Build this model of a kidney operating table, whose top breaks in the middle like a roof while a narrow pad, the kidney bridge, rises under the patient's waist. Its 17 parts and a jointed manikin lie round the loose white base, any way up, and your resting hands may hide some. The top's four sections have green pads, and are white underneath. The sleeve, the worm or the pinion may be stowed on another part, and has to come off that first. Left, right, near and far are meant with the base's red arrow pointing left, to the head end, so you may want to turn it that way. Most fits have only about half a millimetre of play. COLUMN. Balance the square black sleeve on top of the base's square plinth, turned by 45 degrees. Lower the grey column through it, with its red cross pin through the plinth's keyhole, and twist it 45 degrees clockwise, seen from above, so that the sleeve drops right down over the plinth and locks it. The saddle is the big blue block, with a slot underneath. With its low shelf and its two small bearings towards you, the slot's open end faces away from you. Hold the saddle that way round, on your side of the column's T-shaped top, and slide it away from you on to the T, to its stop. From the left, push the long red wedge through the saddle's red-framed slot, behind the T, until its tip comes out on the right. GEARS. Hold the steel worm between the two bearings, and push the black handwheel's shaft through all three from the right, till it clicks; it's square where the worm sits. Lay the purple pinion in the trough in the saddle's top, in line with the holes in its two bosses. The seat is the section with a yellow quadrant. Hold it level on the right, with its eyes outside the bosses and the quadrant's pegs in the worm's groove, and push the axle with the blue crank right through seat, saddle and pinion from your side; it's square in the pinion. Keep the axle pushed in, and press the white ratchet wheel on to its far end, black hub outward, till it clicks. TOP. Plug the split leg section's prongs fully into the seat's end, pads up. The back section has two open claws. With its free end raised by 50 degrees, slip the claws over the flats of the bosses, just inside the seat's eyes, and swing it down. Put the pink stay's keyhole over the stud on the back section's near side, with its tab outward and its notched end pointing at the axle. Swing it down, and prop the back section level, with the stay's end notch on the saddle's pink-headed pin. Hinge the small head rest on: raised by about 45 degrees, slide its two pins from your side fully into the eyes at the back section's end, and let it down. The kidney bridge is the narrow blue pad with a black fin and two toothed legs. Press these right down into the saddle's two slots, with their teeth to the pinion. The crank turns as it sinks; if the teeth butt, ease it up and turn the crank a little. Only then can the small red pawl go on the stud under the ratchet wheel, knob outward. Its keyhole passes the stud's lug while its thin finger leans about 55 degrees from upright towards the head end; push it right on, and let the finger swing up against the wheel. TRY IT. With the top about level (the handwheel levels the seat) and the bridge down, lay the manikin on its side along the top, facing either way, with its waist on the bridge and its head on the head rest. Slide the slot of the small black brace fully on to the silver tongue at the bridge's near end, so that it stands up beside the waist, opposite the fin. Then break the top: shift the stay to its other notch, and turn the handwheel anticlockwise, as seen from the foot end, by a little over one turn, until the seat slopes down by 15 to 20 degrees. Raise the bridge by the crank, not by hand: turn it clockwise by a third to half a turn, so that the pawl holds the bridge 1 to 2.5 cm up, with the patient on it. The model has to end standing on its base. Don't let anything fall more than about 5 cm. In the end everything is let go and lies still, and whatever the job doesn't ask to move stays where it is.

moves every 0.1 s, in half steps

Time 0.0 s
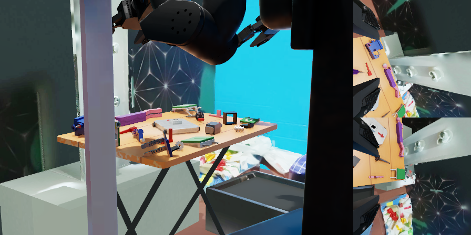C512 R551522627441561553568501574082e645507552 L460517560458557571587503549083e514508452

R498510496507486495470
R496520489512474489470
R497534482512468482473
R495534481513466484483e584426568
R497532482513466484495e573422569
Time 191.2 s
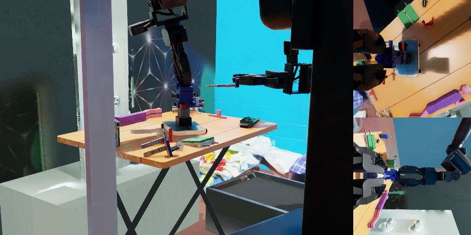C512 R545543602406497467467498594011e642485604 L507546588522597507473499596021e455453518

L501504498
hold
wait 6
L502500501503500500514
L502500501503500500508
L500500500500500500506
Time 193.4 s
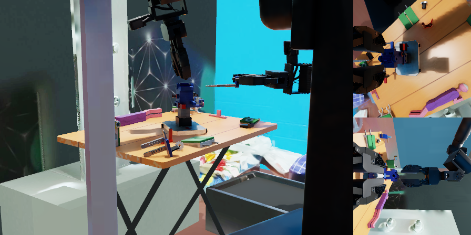C512 R545543602406497467467498594011e642485604 L505541588523597508472499596029e453452516

L476476486501480493517
L472500477499472489513
L474510474498466486505
L471516472497464487500
L473516473497464487500
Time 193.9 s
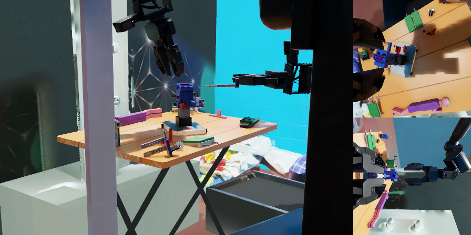C512 R545543602406497467467498594011e642485604 L498541583528595515447503585044e450455505

L474516474498464490500
L473516473498462490500
L476514473498464490500
L473516473495464491500
L473514476493462492500
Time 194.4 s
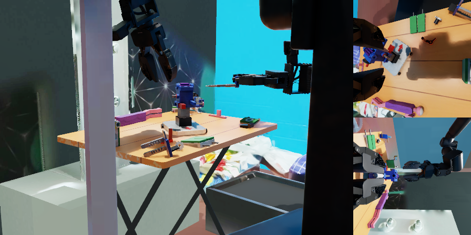C512 R545543602406497467467498594011e642485604 L490544578529593522423509563044e449462494

L470514476494462495500
L473514476493464497500e500510474
L474516474493462497500e499504476
L472514475493462497500
L470516473490464497500
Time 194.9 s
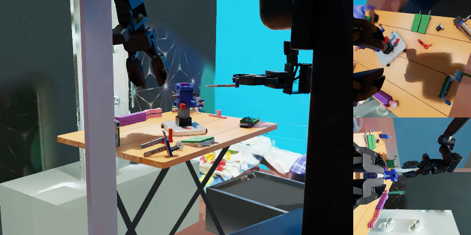C512 R545543602406497467467498594011e642485604 L483547573523594525408513537044e449465489

L470516473488464498500
L472516475488464498500
L473516473487464497500e496490486
L472516475487464497500e494486488
L467516474484464500500
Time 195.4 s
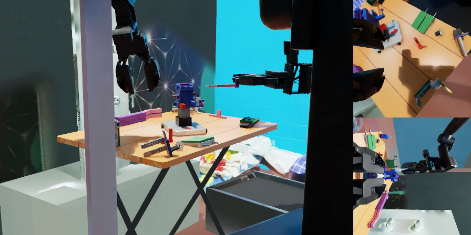C512 R545543602406497467467498594011e642485604 L475551566516597521401516501044e449466485

L470516473484464500500
L473516473483466499500
L470516471483466499500
L470516473483466499500
L469516472480466499500
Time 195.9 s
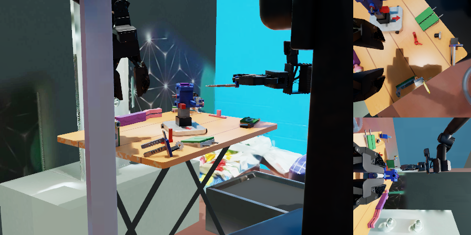C512 R545543602406497467467498594011e642485604 L467554560511599510406514469044e449466484

L469516472478468498500
L472516475478468498500
L472516475478468498500
L470516473478470498500
L472516475480472497500
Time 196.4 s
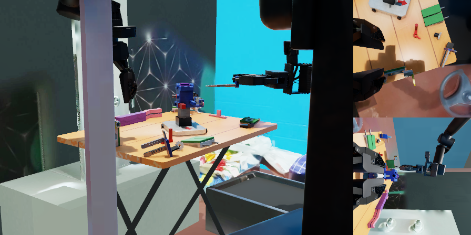C512 R545543602406497467467498594011e642485604 L459557554512599495419507442044e449466487

L476514478483476496500
L481512482484482497500
L490506490491490498500
L493504492491492498500
L490506490491490498500
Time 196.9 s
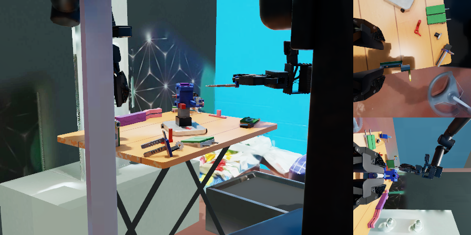C512 R545543602406497467467498594011e642485604 L455559551516598487427502432044e450467490

L489506491491490498500
L490506490491490498500
L492506491493490499500
L490506490493490499500
L495504491494494498500
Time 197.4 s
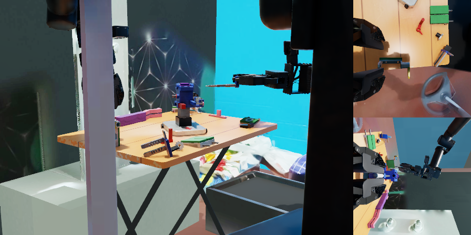C512 R545543602406497467467498594011e642485604 L453560549518597482433499426044e450467492

L497504495
L500502497
hold
hold
hold
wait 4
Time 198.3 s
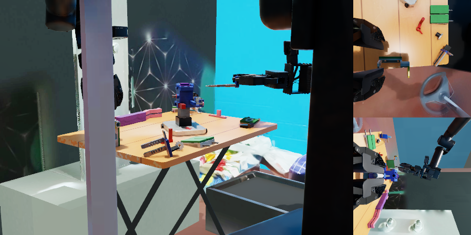C512 R545543602406497467467498594011e642485604 L453561548519596481433499426044e450467492

L508516493500500500479
L516532487502500501479
L513528487502500501484
L509524489500500500494
L506524492
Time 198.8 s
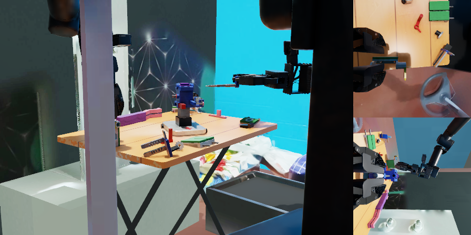C512 R545543602406497467467498594011e642485604 L455566546518597482433499426024e451469490

L508524491
L506520492
L505518497
L505518497
L503512497
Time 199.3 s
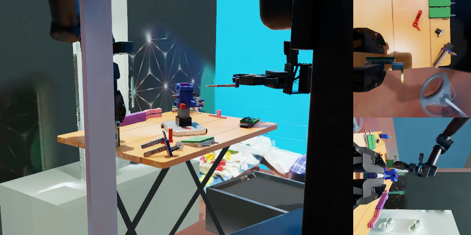C512 R545543602406497467467498594011e642485604 L457570545518597482433499426024e452471490

L503512497
L501514498
L503516497
L503514497
L503508497501500498476
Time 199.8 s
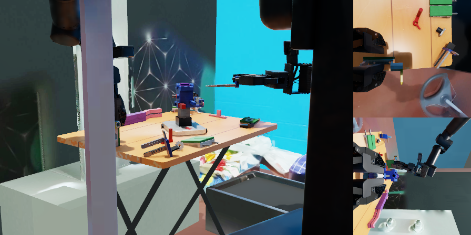C512 R545543602406497467467498594011e642485604 L457573545518597482433499426020e452472491

L503504497501500498476
L500504497500500500483
L500502497500500500490
L500502497500500500490
L500502497500498500490
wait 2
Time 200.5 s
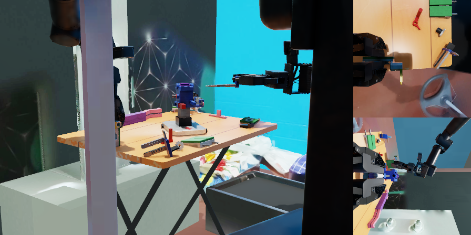C512 R545543602406497467467498594011e642485604 L457573545519597483433500426011e452471490

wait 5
L500476500
L500450500
L503452515502488501490
L506466528502476501490
L512484533500468500490
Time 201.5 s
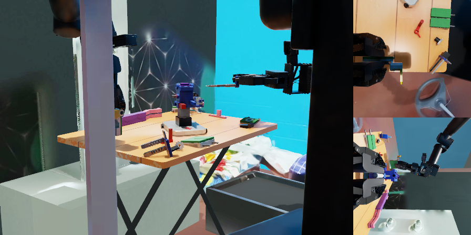C512 R545543602406497467467498594011e642485604 L458565547520597484443499418011e451469486

L515496535501464498490
L518502535501464498490
L517502537500462500490
L517500537500462500490
L517500537501462498490
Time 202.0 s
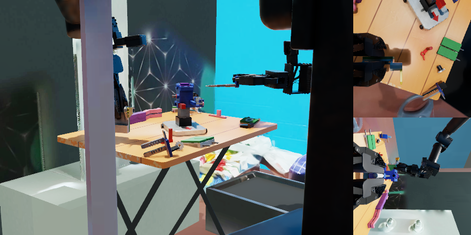C512 R545543602406497467467498594011e642485604 L462566556524597492474499403011e451471484

L517500537501462498490
L518500538501462498490
L520500539501462498490
L520500539501462498490
L520500539501462498490
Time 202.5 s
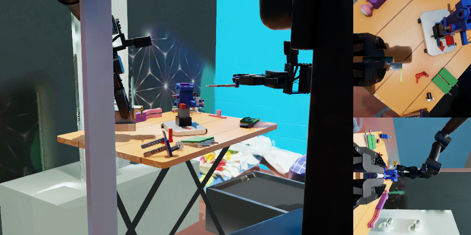C512 R545543602406497467467498594011e642485604 L465567564526597501510498400011e453474484

L521500540501462498490
L521500540501464498490
L521498540501464498490
L516498525501478498490
L515498523501482498490e512520507
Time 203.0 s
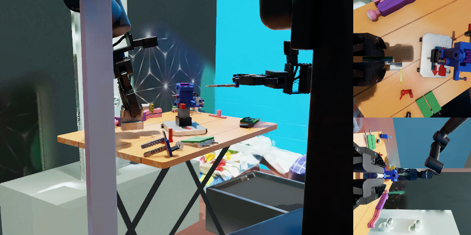C512 R545543602406497467467498594011e642485604 L469568572525597508538498407011e455478487

L510498526500476500490
L516498528501478498490
L511496519501488498490
L507498513501490498490
L507498516501488498490
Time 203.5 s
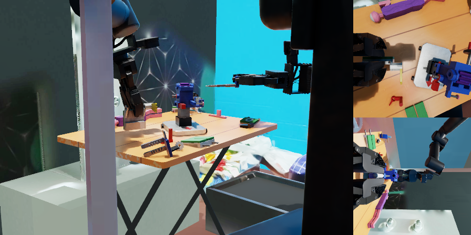C512 R545543602406497467467498594011e642485604 L470568576524597511551498414011e457481489

L509498518501486498490
L508496519503486500490
L508496519503488500490
L510496516501490498490
L507496511
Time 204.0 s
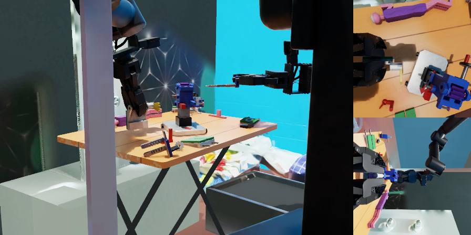C512 R545543602406497467467498594011e642485604 L472568578522596514560498420011e459483490

L504496508
L501498506
L502498504
L502496504
L502496504
L501496506
L501496506
L501496506
L501496506
L501496506
L499498504
hold
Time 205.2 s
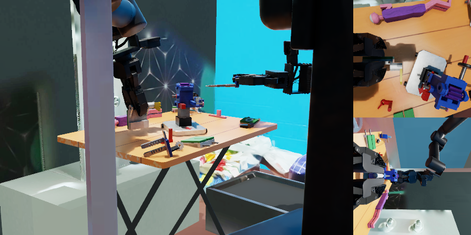C512 R545543602406497467467498594011e642485604 L472568579523596514561498421011e459483491

hold
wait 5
L500506500
L500514500
L501516498
L503518497
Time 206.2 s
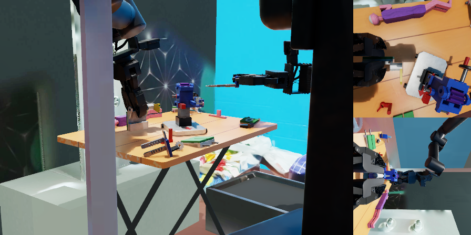C512 R545543602406497467467498594011e642485604 L472570580523596515561498421011e459484491

L503514497
L502514494
L502516494
L502516494
L504510495
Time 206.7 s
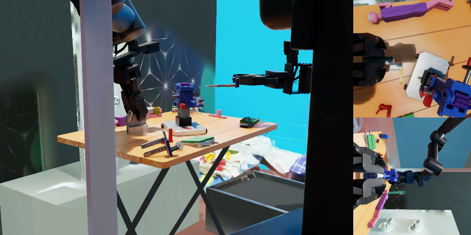C512 R545543602406497467467498594011e642485604 L471572580523596515561498421011e460485491

L504506495
L504504495
L502504494
L502504494
L502506494
L502504494
L501504496
L501504496
L501504496
L501504496
L501504496
L501504496
L501502496
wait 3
L501502498499500502514
L500502500499500502513
L500500500499500502511
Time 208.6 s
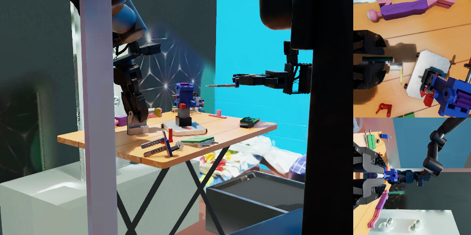C512 R545543602406497467467498594011e642485604 L472573579522596514561498421020e460485491

L500498500500500500505
hold
hold
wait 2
L494474498
L489450494
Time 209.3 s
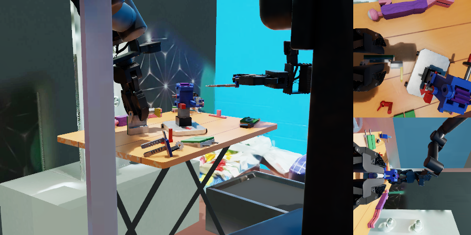C512 R545543602406497467467498594011e642485604 L472570578523596514560497420023e459484490

L477436494503500500522
L476434491505500497522
L464444478513498484517
L454452471519498477507
L446488462520496475500
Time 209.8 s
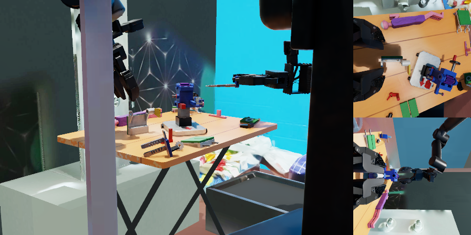C512 R545543602406497467467498594011e642485604 L465557574534591524560498420044e455477479

L458514466521498474500
L466536465520496472500
L470542473518496474500
L481530482511496483500
L497528495506498489500
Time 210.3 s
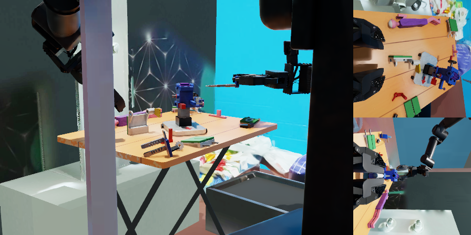C512 R545543602406497467467498594011e642485604 L458563568551578537560499420044e457479472

L506526505508500491500
L509530502505500491500
L506524502503498493500
L505518504504498495500
L504516501504500495500
